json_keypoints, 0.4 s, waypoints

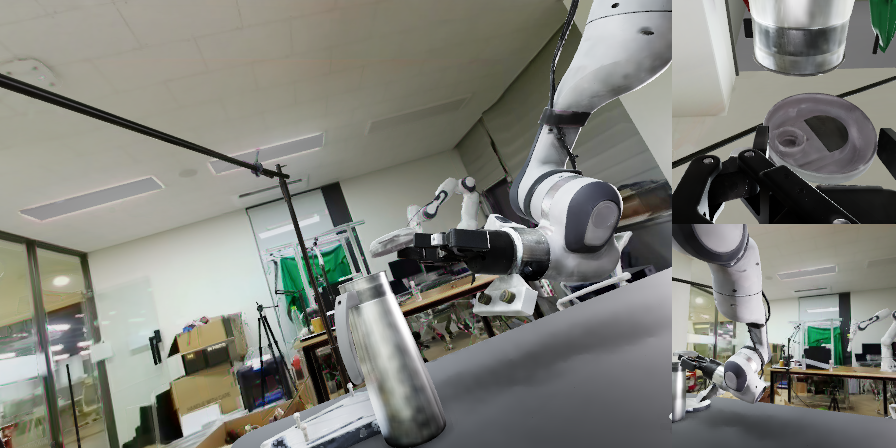R 553 278 255, -14 92 35, -99 -16 3, 80. Camera 18 389 207, 98 -3 22, 4 -95 -32
{"arm": {"points": [570.2, 167.4, 212.3, 602.9, 286.4, 253.3, 504.0, 270.2, 256.5]}}

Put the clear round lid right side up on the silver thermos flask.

{"arm": {"points": [582.5, 183.4, 206.4, 593.8, 297.5, 253.1, 533.9, 287.2, 253.1]}}
